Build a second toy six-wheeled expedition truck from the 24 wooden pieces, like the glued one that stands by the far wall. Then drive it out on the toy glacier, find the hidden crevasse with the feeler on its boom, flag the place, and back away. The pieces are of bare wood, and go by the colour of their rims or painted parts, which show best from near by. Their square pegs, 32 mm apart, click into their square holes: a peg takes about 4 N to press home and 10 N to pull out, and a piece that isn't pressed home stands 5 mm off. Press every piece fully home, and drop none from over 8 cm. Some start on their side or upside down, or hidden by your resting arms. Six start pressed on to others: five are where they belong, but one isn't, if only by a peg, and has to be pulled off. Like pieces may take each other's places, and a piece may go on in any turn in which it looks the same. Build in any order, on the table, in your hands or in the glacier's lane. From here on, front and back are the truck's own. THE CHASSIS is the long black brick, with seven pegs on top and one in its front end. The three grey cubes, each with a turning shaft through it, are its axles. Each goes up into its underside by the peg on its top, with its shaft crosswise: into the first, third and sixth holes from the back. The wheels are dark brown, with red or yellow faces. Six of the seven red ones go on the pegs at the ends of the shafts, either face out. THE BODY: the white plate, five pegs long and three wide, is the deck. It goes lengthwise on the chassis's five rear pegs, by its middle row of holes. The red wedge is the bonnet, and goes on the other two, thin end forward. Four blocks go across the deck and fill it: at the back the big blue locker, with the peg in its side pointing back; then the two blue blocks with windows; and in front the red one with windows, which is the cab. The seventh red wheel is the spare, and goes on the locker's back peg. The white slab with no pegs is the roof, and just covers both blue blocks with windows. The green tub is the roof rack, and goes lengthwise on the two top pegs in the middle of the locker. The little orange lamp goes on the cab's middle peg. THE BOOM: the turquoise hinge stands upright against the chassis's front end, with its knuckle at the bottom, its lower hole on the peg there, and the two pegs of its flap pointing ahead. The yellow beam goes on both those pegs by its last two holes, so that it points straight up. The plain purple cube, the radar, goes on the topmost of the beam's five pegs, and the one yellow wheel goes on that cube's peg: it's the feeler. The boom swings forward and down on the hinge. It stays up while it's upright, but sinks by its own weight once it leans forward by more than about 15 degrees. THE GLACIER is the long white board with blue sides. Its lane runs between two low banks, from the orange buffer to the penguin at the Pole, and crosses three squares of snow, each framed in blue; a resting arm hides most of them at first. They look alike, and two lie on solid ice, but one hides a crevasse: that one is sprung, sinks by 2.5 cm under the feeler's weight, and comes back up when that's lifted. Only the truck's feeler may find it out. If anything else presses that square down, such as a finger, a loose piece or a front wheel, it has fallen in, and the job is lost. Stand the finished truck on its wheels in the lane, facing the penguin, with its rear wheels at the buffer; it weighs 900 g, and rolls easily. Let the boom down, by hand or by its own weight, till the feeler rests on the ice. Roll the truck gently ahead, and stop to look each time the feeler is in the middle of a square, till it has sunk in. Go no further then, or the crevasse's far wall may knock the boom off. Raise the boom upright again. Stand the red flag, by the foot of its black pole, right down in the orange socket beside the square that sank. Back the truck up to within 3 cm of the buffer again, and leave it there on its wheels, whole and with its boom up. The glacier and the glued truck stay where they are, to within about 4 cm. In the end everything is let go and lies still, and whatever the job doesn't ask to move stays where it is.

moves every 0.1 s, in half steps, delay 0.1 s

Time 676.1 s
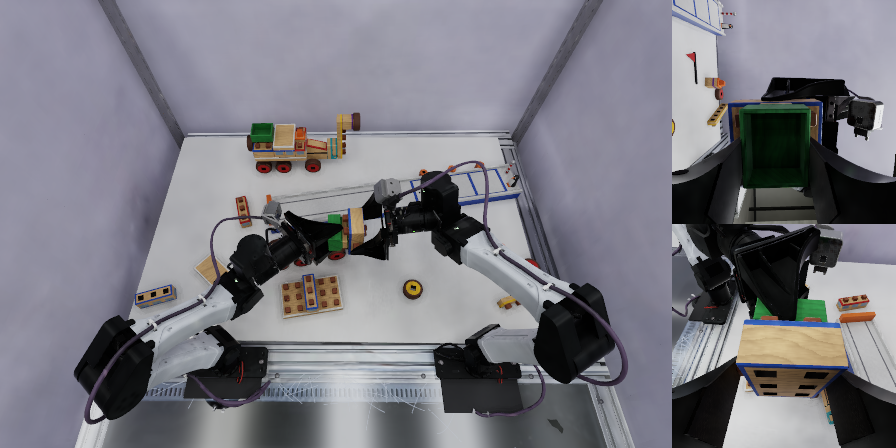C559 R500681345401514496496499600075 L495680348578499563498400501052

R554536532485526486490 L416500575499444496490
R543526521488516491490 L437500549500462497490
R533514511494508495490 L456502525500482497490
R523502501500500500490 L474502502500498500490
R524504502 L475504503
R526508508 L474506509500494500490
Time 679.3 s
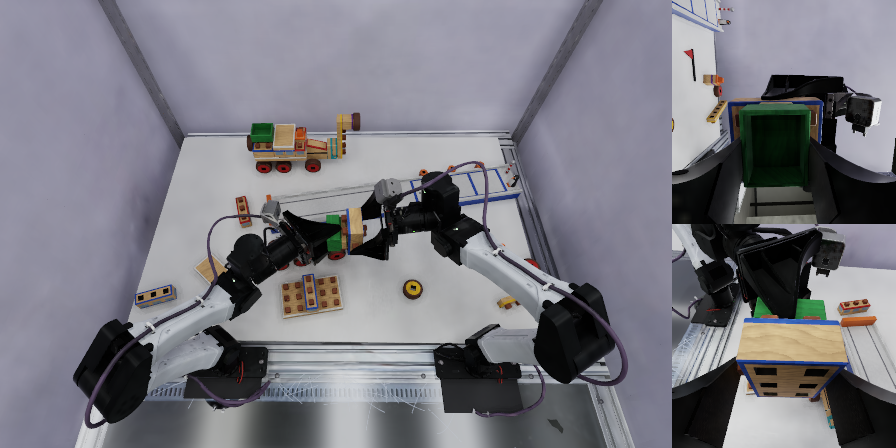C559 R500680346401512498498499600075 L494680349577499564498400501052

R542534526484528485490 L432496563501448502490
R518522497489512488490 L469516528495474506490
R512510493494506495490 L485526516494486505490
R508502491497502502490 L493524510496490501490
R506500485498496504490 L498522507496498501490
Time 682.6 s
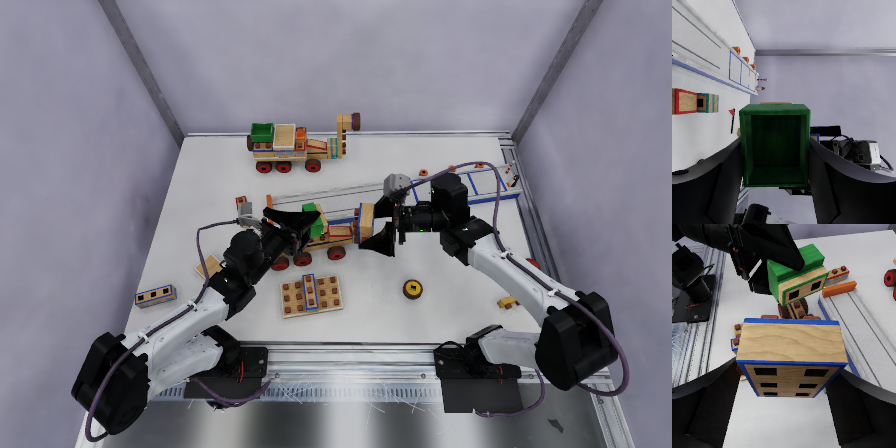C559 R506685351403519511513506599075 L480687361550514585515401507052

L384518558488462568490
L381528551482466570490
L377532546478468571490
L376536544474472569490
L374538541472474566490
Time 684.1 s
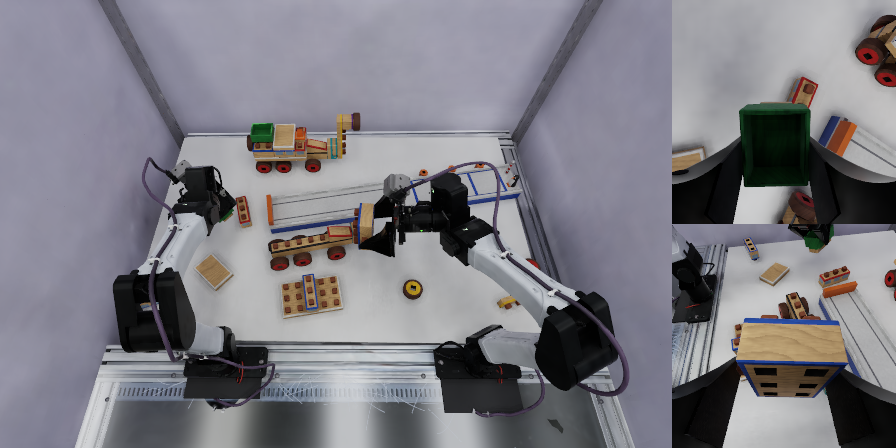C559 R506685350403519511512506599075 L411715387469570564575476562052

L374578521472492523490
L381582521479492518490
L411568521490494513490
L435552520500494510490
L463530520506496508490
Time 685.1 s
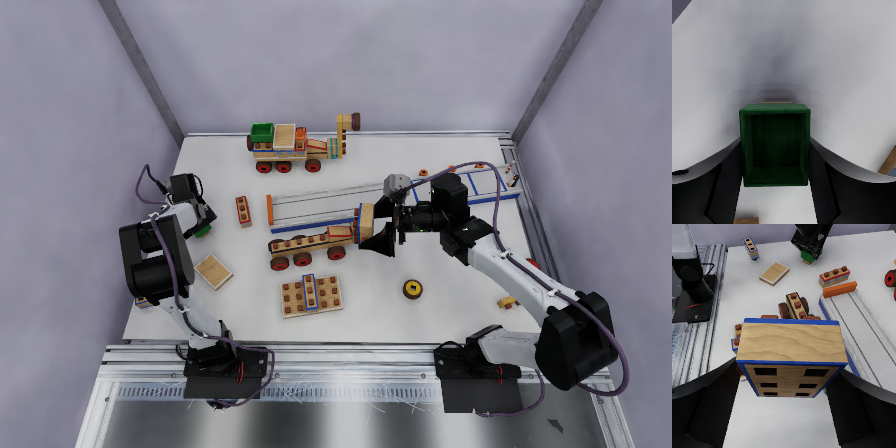C559 R506685350403519511512506599075 L389740388459579546573498568052

L488506494
L488506494
L488506494
L491506494
L492506493
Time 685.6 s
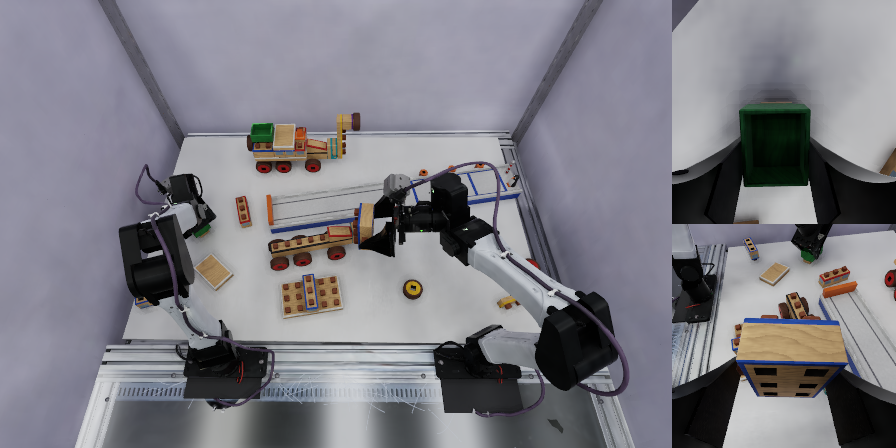C559 R506685350403519511512506599075 L388740389458578547573498569052

L498506494
L500506493
L501506494
L501506494
R494496502479510505490 L500496503502500499490
R489494506458520511490 L501486512506500501490
R481494504431530518490 L501486512506500501516
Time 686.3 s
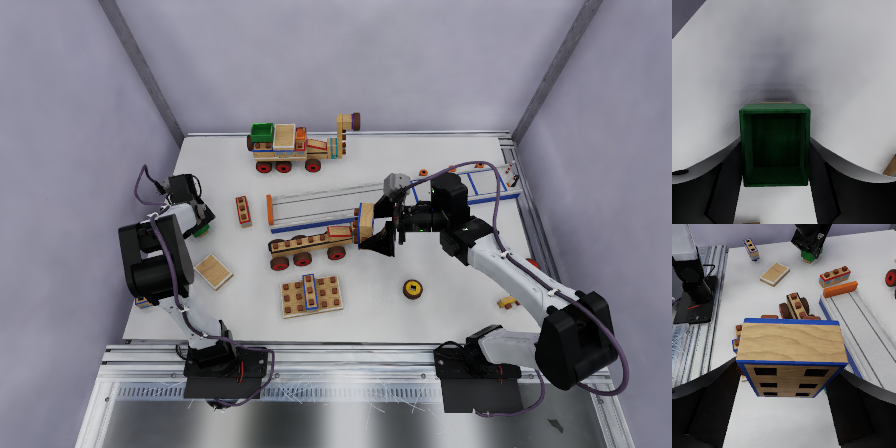C559 R506684351402519511513509599075 L388740389458578547572498569052

R477500502413538524490 L501486512506500501516
R473508497398540531490 L501488512506502501515
R470516490392540535490 L504486512507502500500
R471510491388538541490 L504486512506502498500
R472500493389536545490 L504488512506502498500
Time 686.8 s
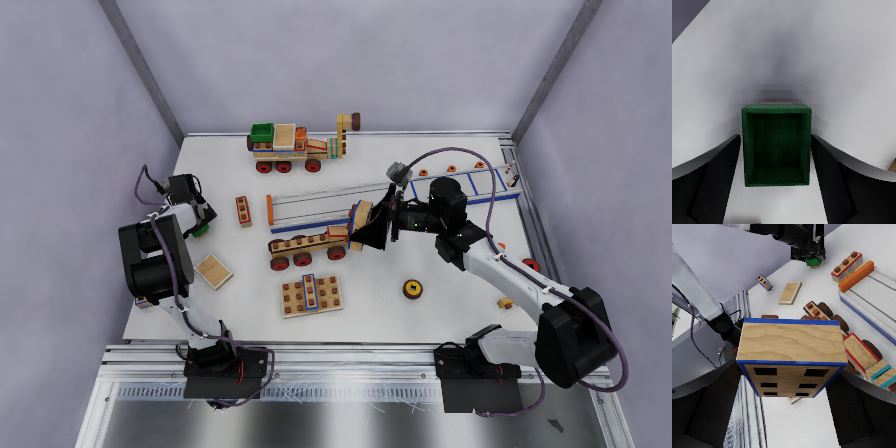C559 R502682351403512523526556579075 L387739389457577546572498569066

R476488495392534550490 L504488509
R482484496395532553490 L504488509
R486484495404528551490 L504488509
R492486496412524550490 L503490508
R494496495431518538490 L502490506
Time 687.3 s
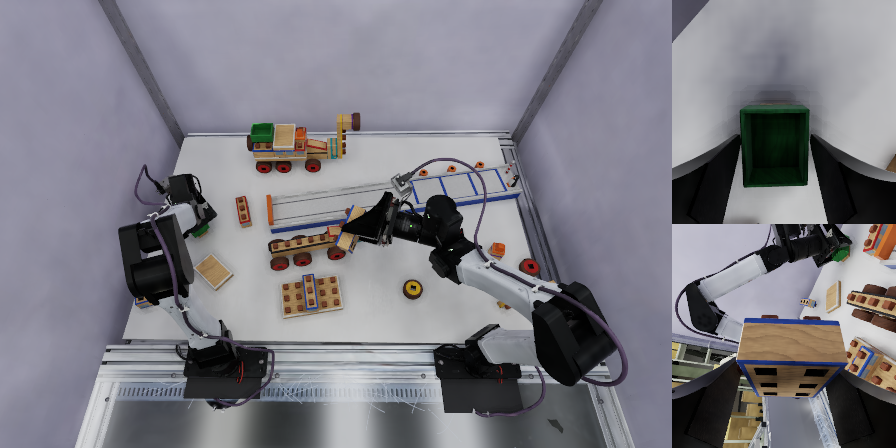C559 R498680349406504534514595529075 L388739389458577547572498569066

R497508492447514529490 L500490507
R499512496466510518490 L499490506
R500514497480508510490 L498490504
R503514500488508504490 L498490504
R502516499492508503490 L498490504
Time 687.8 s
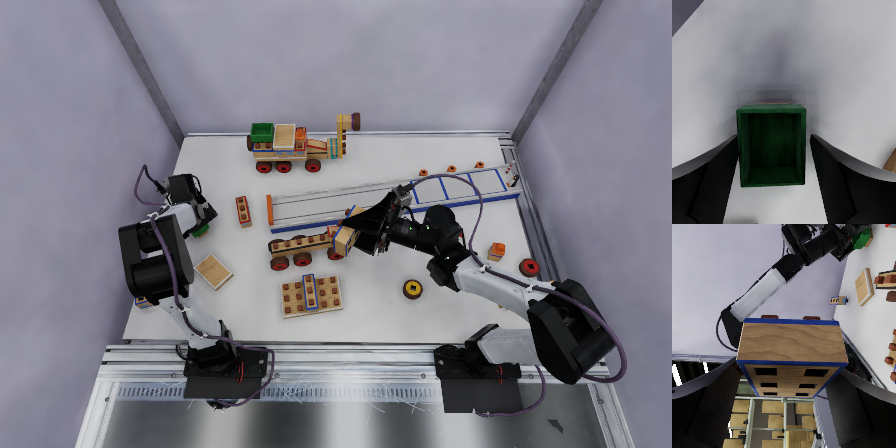C559 R498679348407500538501600504075 L388739389458577548573496569066

R502518499493506500490 L498492504
R500518497496506501490 L500496503
R500518497494504499490 L500498503
R502510499
hold
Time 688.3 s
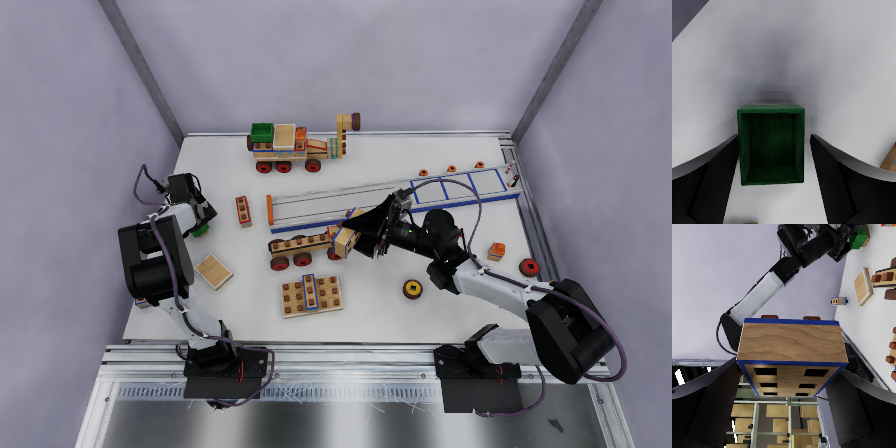C559 R498681348408501540501600501075 L388738389458577548572496569066

hold
L504492482493498500500
L510486460484498499500
L521458455485498496500
L530434453488498494500
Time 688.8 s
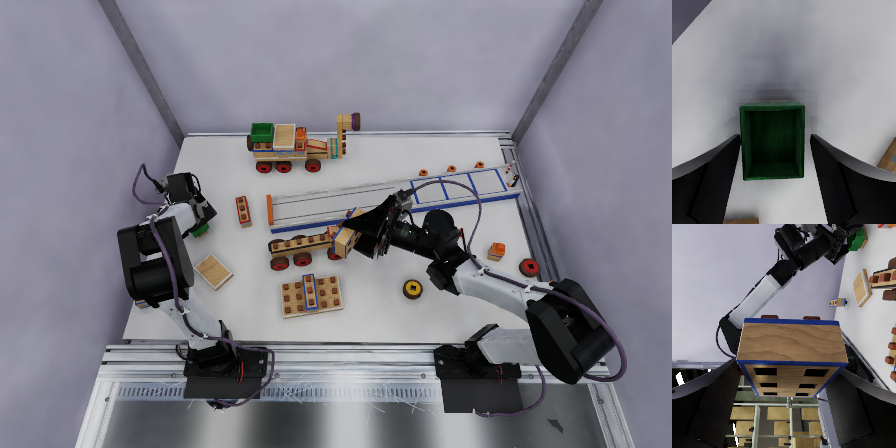C559 R498681348409501541501600500075 L388737388458578548572496569066

L551412465503500483500
L574402475515502474500
L605410480527508460500
L622418484535512449500
L633434481536516444516
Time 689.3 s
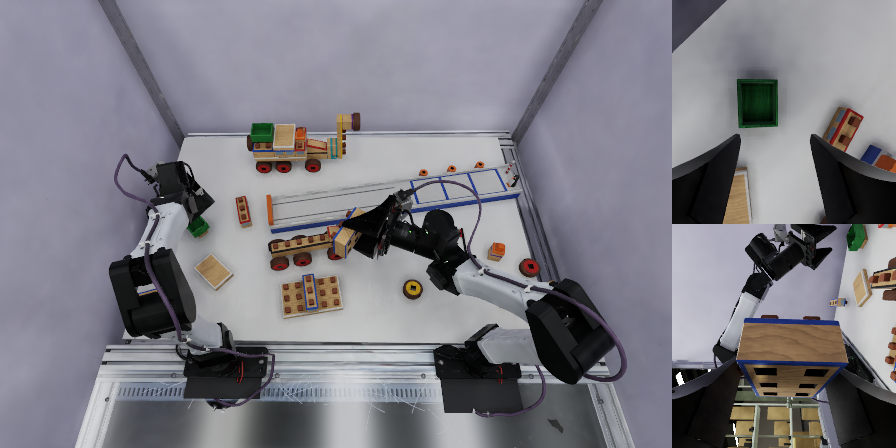C559 R498681348409501541501600500075 L397714386466573559571479567066

L639452472532518439516
L643472464527524435512
L644476466527526435500
L643472464527530435500
L643466464528534437500
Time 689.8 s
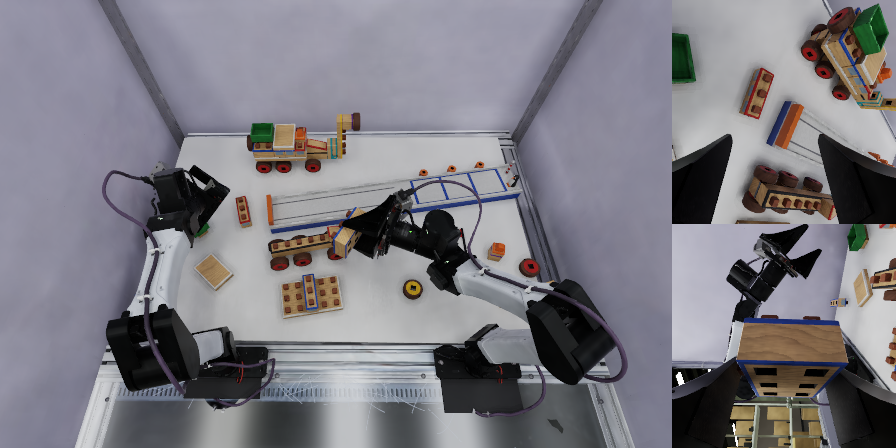C559 R498681348409500541501600501075 L419697382494560580564440549082

L639462459526538438500
L637464453524540438500
L636468444520544440500
L632470437518548440500
L628474428514552442500
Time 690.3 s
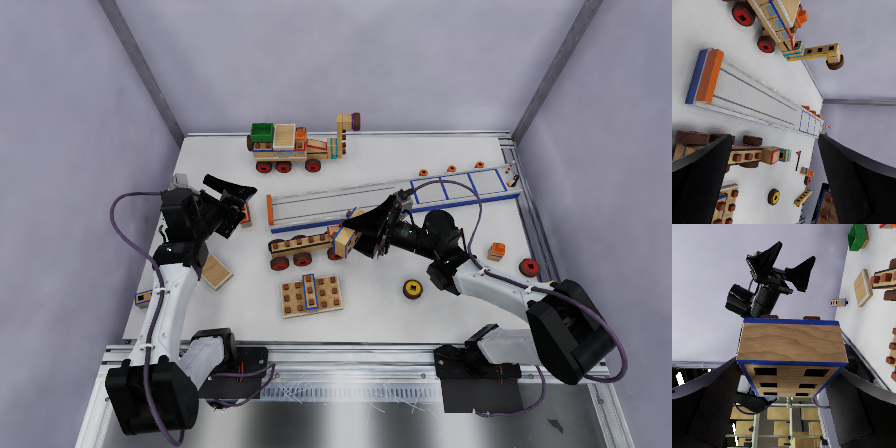C559 R498681348409500541501600501075 L442686373529538588545414523082

L626474422513554443500
L620478414509556448500
L617480409508558450500
L609486405504558455500
L603492404503558458500
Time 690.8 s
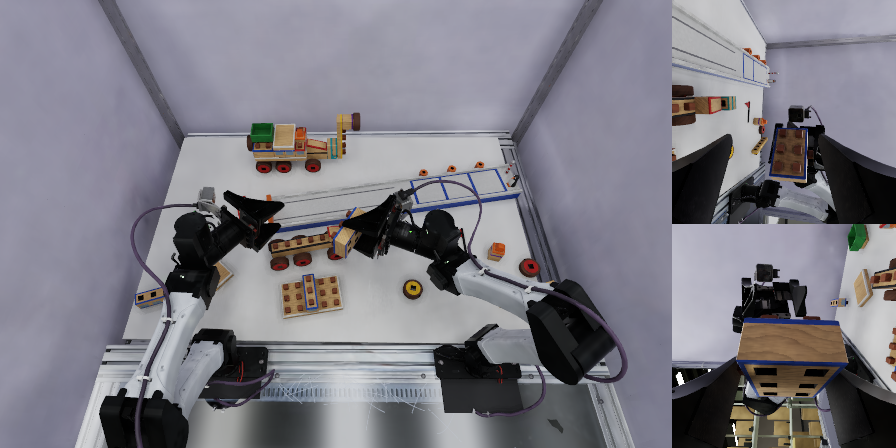C559 R498681348409500541501600501075 L463679358562514577519402503082

L599502409500554463500
L596508414498548467500
L589522432493538480500
L581532448490528490500
L549532479492514499500
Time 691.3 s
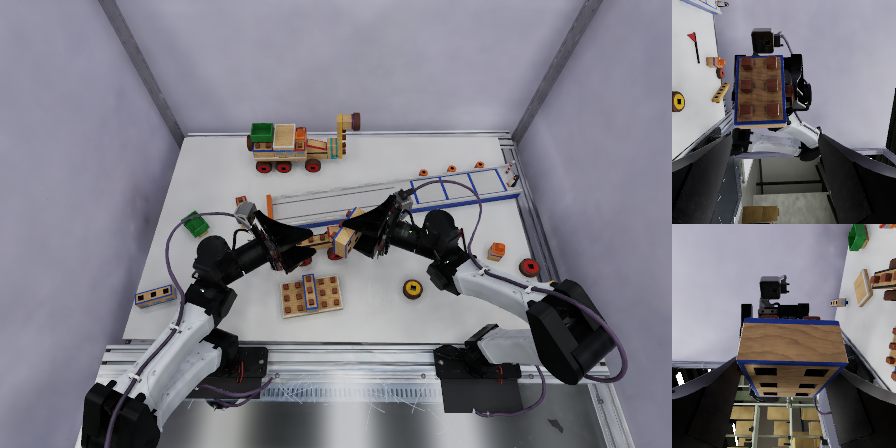C559 R498681348409500541501600501075 L482676339586497551498400498082

L526538501491502502500
L506538511491496504500
L501538512491496504500
L500534507494498505500
L501534504494498505500
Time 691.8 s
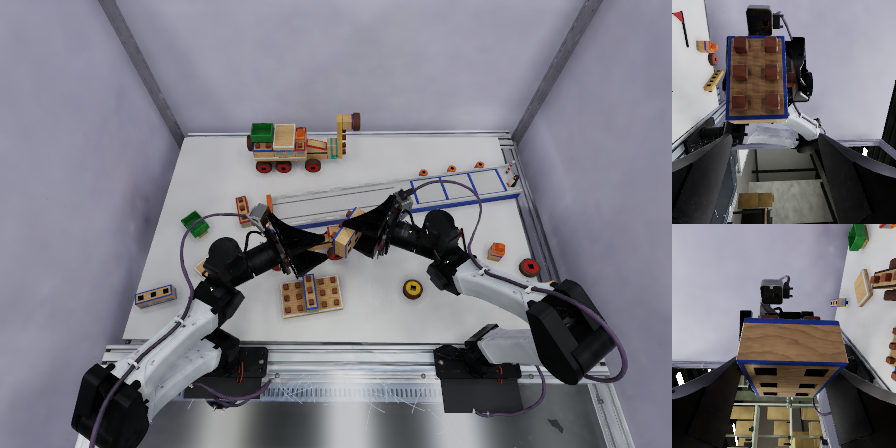C559 R498681348409500541501600501075 L487677337588497547497400500082

L501532504494498505500
L502524503
L501512502
L503504500
hold
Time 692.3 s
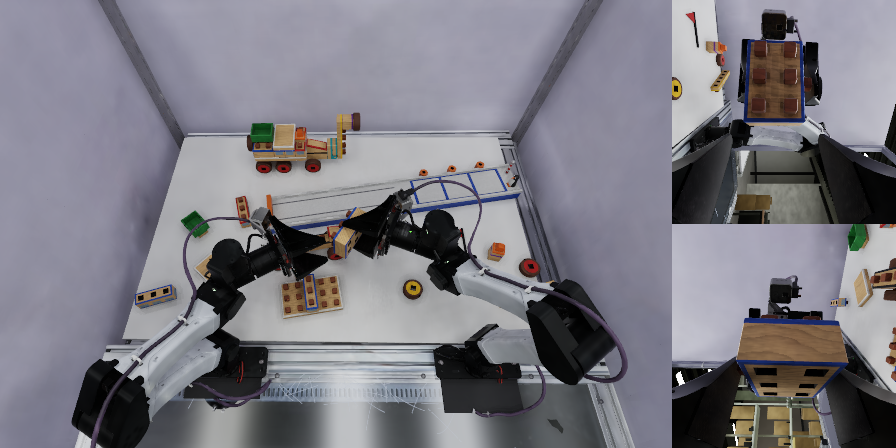C559 R498681348409500540501600501075 L487681338587500548498400504082

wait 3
L515504504
L530506507502502503500
L530504507
L530498510
L523484511506498498500
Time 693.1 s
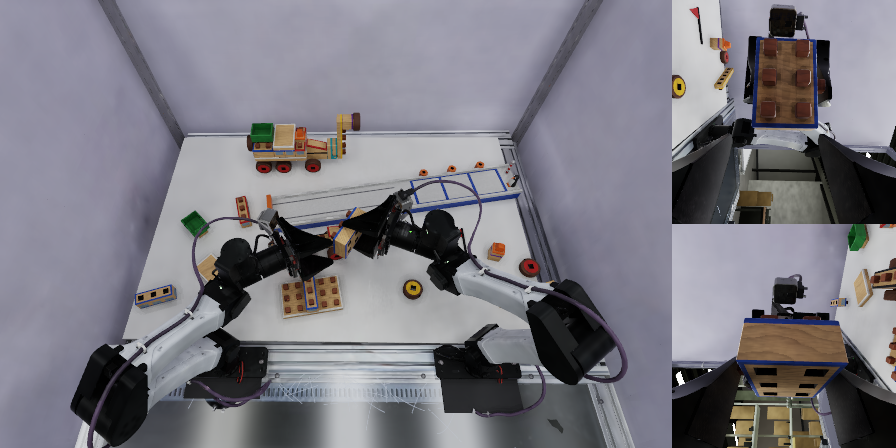C559 R498681348409500540501600501075 L491685339588504547501400506082

L523468508509498496500
L523468511509498496500
L520468513506496495500
R498500497 L521466515506496495500
R496500495 L520468517506494495500
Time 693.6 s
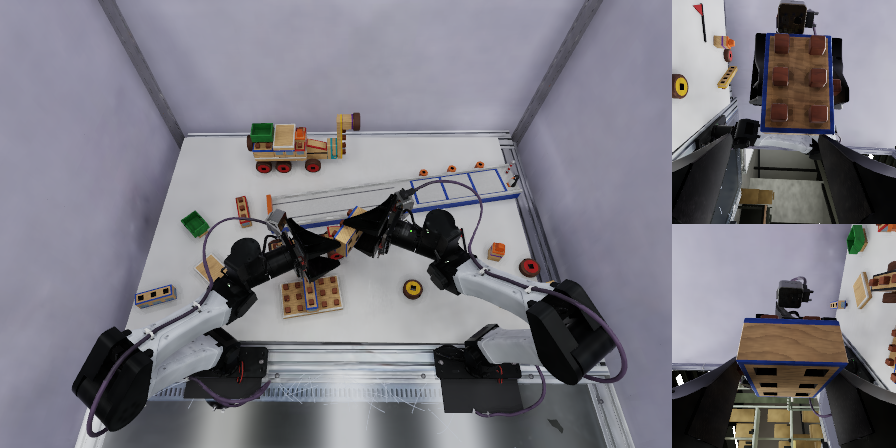C559 R498681349409500542501600500075 L495686338589504546502400505082

R497502492 L519468519506494495500
R496502491 L513468518506494495500
R494502489 L507468520505492496500
R494502489 L504468519505492496491
R494502489 L504468519505492496491
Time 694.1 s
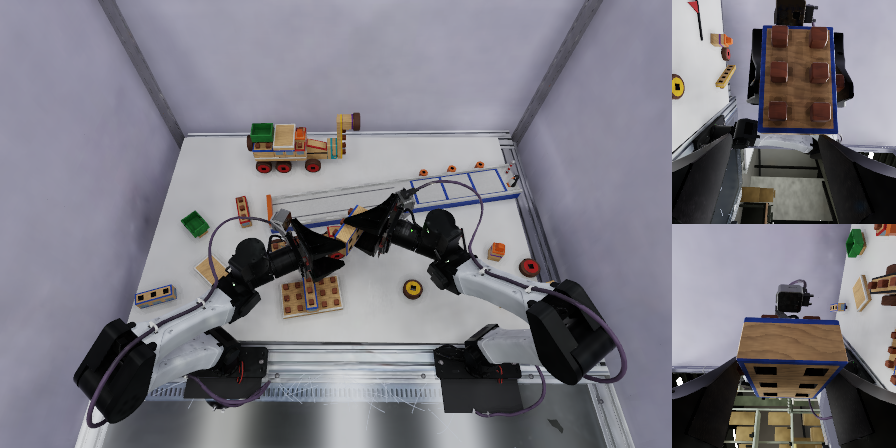C559 R499681350410500543501600500075 L497686338589503545502400504081

R494502489 L504470519503492498493
R494502489 L503476518502492499500
R494500489 L503476518502492499500
R494502489 L503476518502492499500
R493502488 L501476519502492499460
R493500488 L501478519502492499460
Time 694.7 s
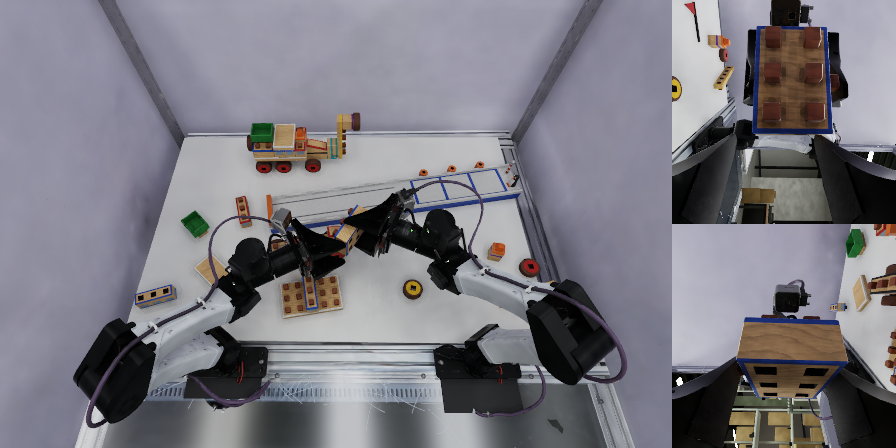C559 R499681350410501543501600500075 L497685338589502545501400503068

R493498488503494500490 L501480519502494499460
R495496486504494502490 L499490516500494500464
R494496485504494502490 L501494514498494501469
R494496485501492502490 L501500512496494501486
R493492483502492503490 L498508511494494502500
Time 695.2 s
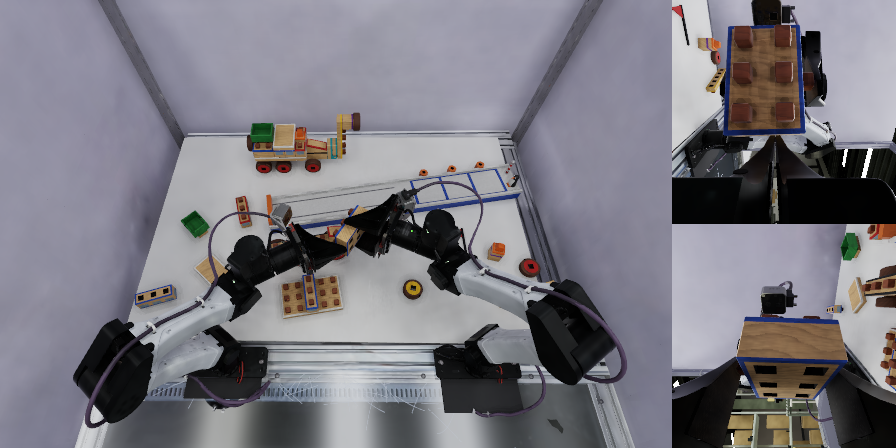C559 R499682350411502545502600500075 L498681339589499545499400500000

R493492483502492503490 L498508514494494502500
R494492485502492503490 L498508514494494502500
R494492485502492503490 L498508511494494502500
R494492485502492503490 L500508510494494502500
R494492485502492503490 L500508510494494502500
R494492485502492503490 L498508511495494504500
R494492485502492503490 L498508514494494502500
R494492485502492503490 L498508514494494502500
R494492485502492503490 L498508511494494502500
R494492485502492503490 L500508510495494504500
R493490483503492500490 L500508510494494502540
R493486480502490499490 L498508511494494502540
R493488480502490499490 L475512496492502503540
R491500482499490496490 L453500477497510500540
R491502484499490496490 L428488464500524497540
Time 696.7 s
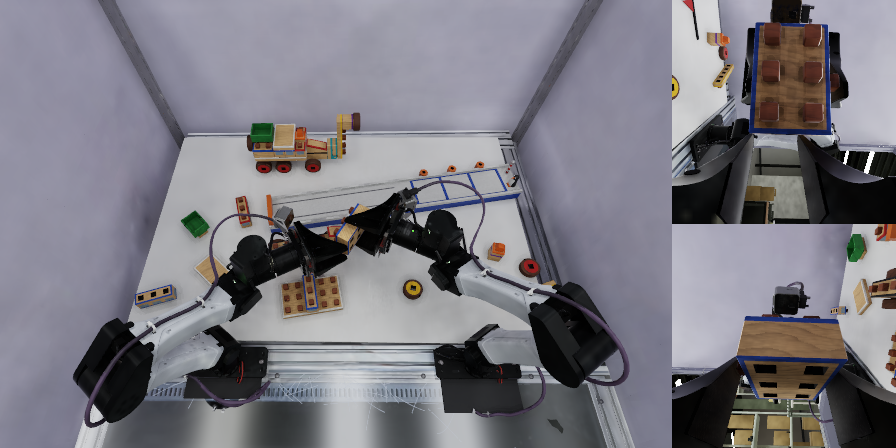C559 R499680350410500544500600501075 L497684338590504544502400504048

R493502490499492496490 L416480450506536495527
L426484450506560498506
R505498521500508497490 L442492448506584501500
R507496527500512497490 L474500475504588502500
R506492525500512500490 L496496498507584500500
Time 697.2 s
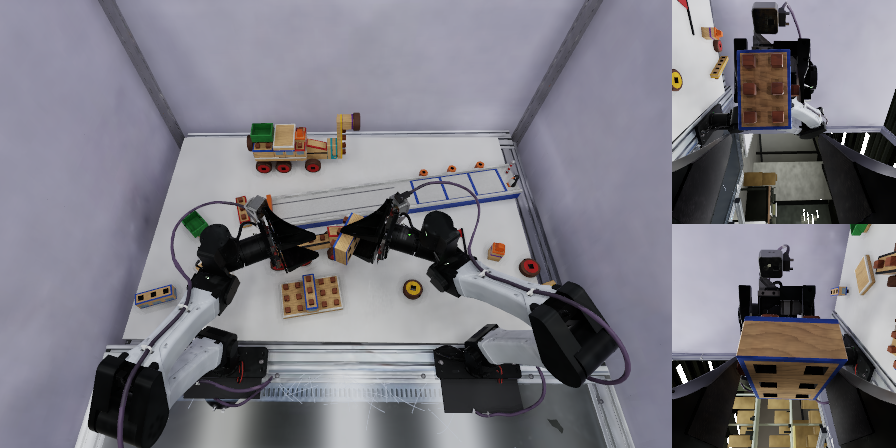C559 R497681344406502535502600500075 L482679341594500534500400502082

R505490521501510502490 L525500497509570498500
R506490518501508502490 L538500491509554496500
R505492514501506502490 L531496477512538496500
R502494509 L517496473510528497500
L500490473508518497500
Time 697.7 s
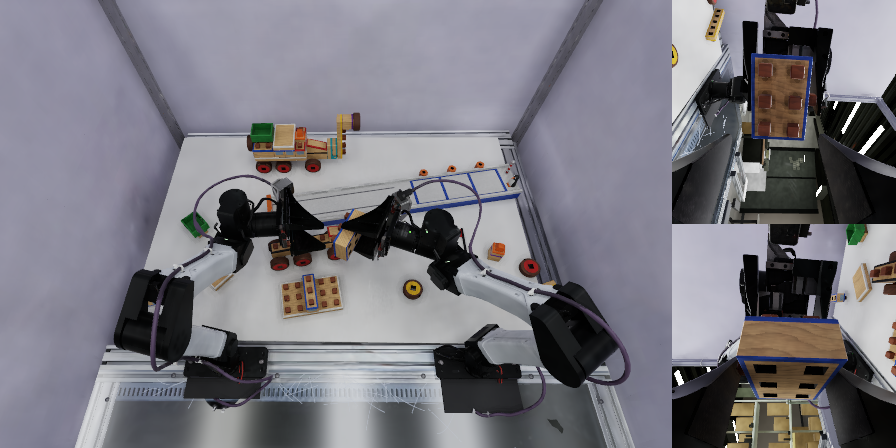C559 R497681347408502539502600500075 L487683347600501506501400507082

L497486475508516497500
L497488475508514497500
L495490476506514498500
L496490478506512498500
L495492484504510499500
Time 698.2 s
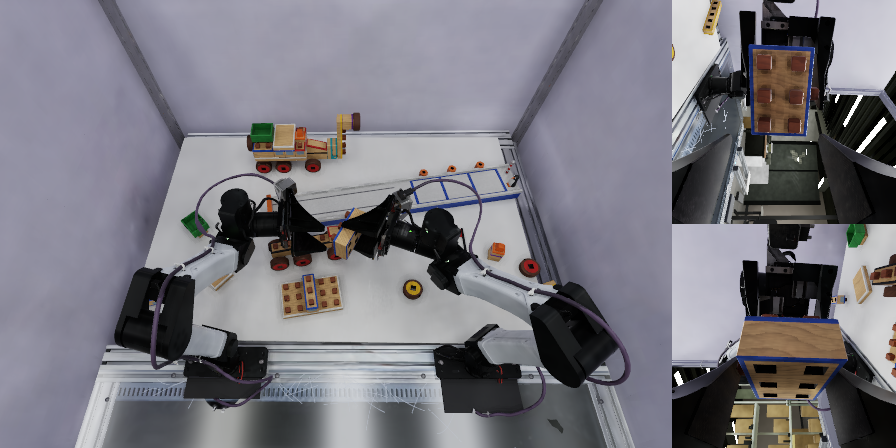C559 R497680347408502539502600500075 L487682345600501502500400505082

L498494487504506499500
L498494494
L499496496
hold
hold
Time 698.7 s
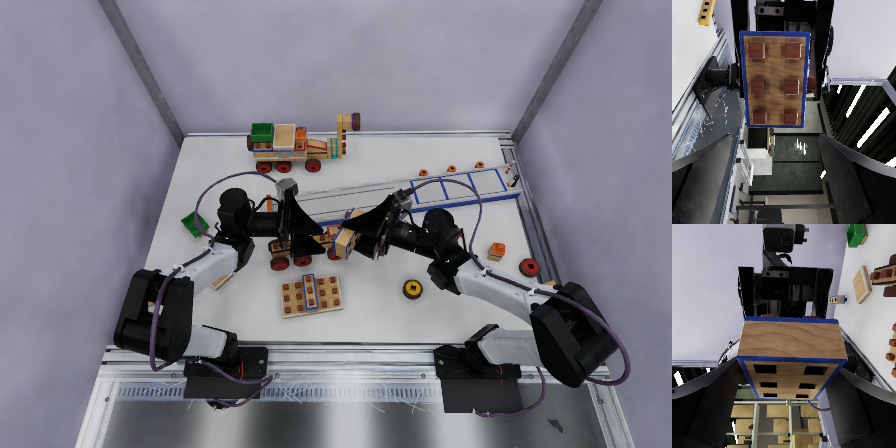C559 R497680347408502539502600500075 L487681343600500498500400502082

L500504503
L501504504
L501504504
L501504502
L501504504
L501504504
L501504504
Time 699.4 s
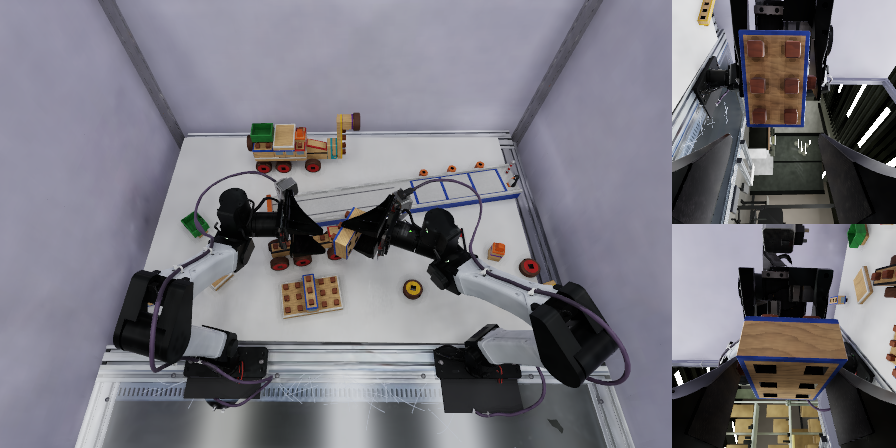C559 R497680347408502539502600500075 L487681343600500498500400502082

L501502502
hold
hold
L514504495498494497500
L529504489498488497500
L528504487498490497500
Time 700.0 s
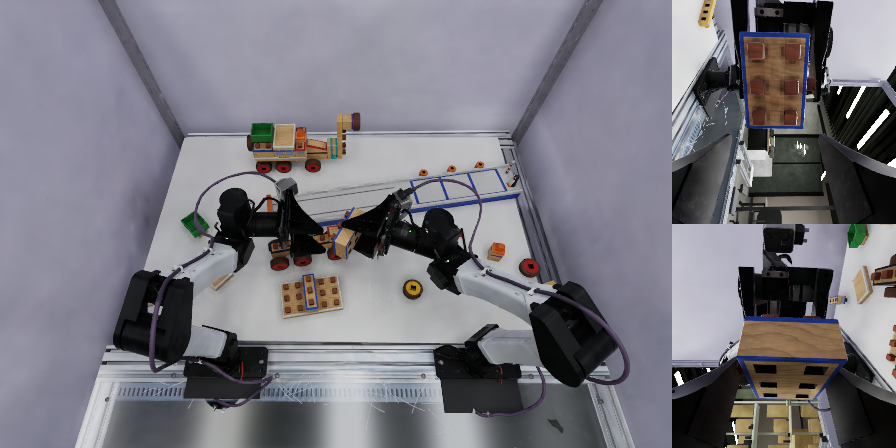C559 R497680347408502539502600500075 L488681343600500499500400502082

L530506483498492497500
L526500488499494496500
L525500487
L524500485
L520504487
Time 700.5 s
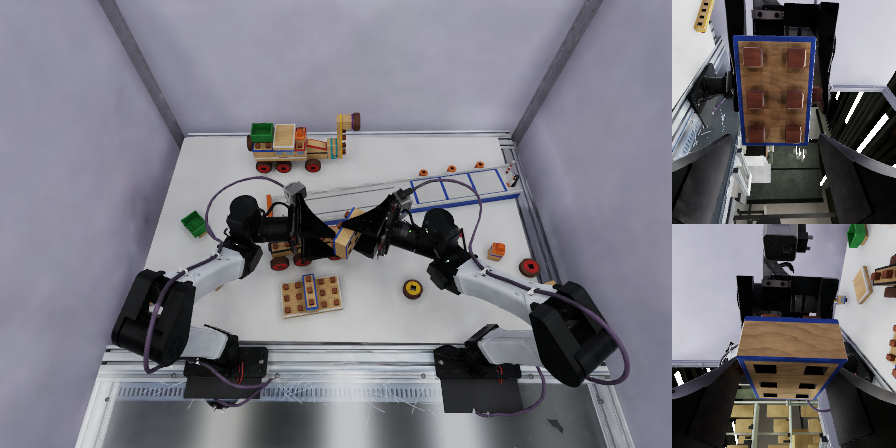C559 R497680347408502539502600500075 L494681341600499502499400503082

L513506490
L512506489
L512506489
L515506486
L513506488
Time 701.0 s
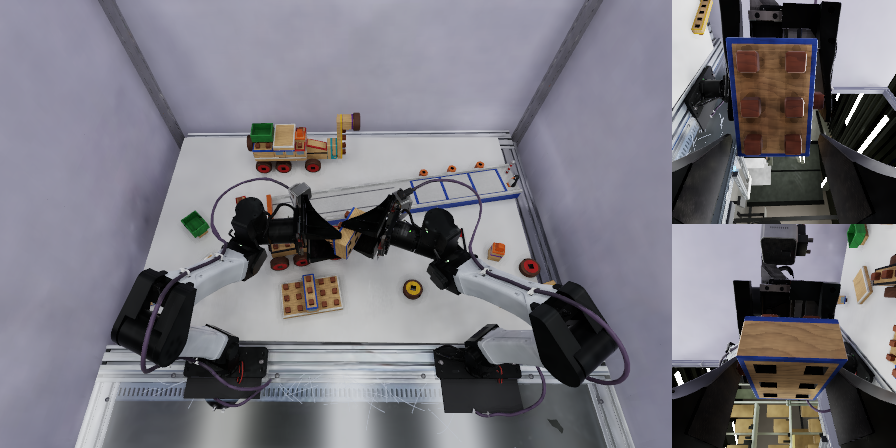C559 R497680347408502539502600500075 L497681340600499503499400503082

L506506491
L501506494
L498506494497498500491
L498506494497500500491
L500506493497500500493
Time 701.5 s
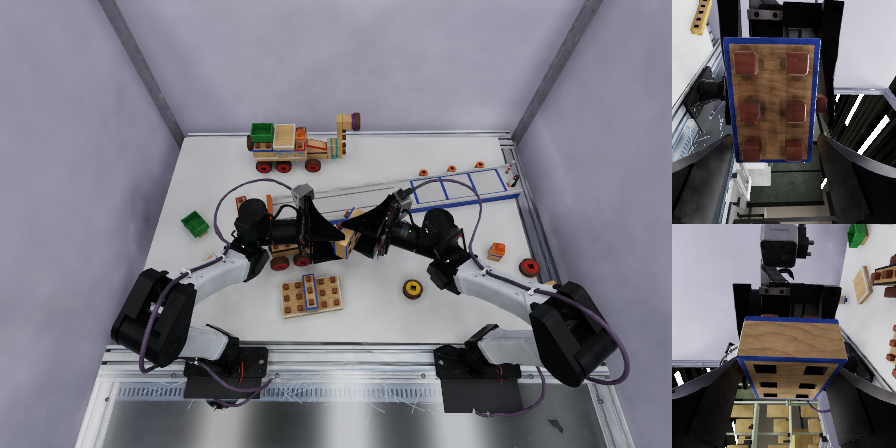C559 R497680347408502539502600500075 L498681340600499503499400503077

L500506493
L500504493
L499500496
L499496498502500499460
L499496498502500499460
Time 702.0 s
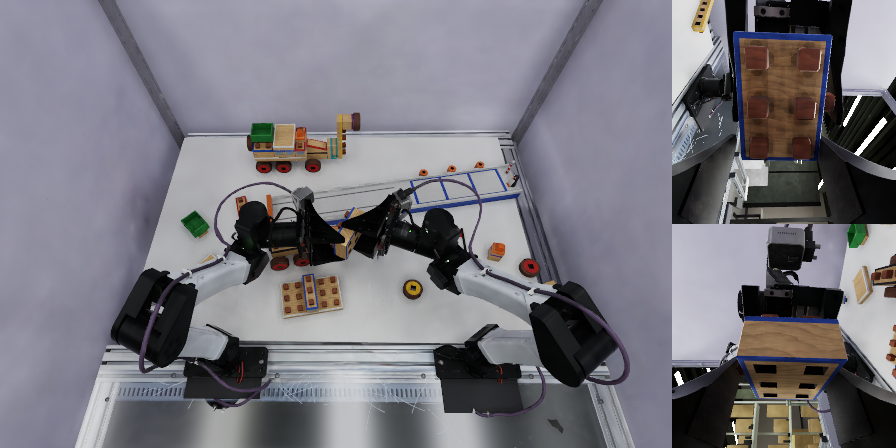C559 R497681347408502539502600500075 L498682339600499503499400504069

L499498498502500499460
L499500498500500500460
L499500498500500500460
hold
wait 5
R502498499501502502514
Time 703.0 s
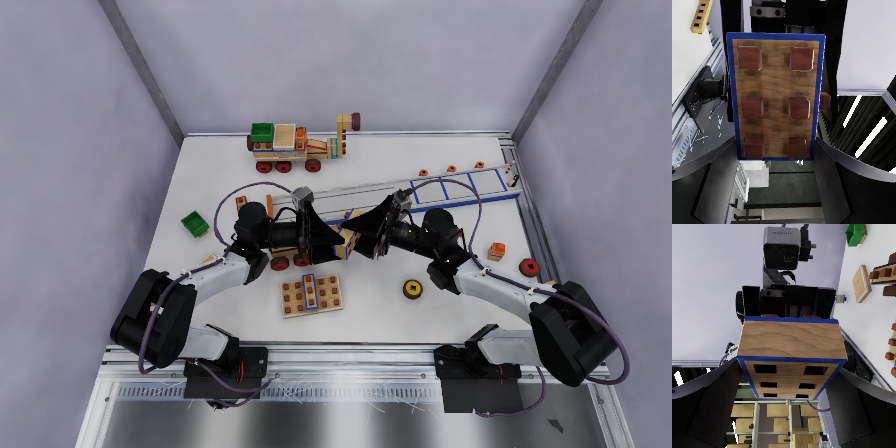C559 R497681347408502539502600500075 L498682339600498504498400504063

R502498499501500502510
R502498499501502502509
R503504500
R502506499
R503506500
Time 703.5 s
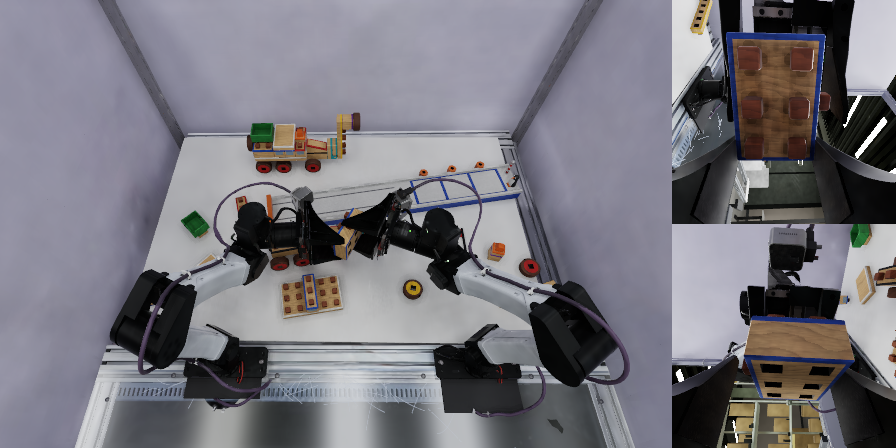C559 R497680347408500539501600501083 L498682339600498504498400504063

R503506500
R526508501
R550510500498500497500
R576512496
R592514489496496495500
R586526481496490491500
R575540474492482486500
R587564490488490477500 L497518512516496508490
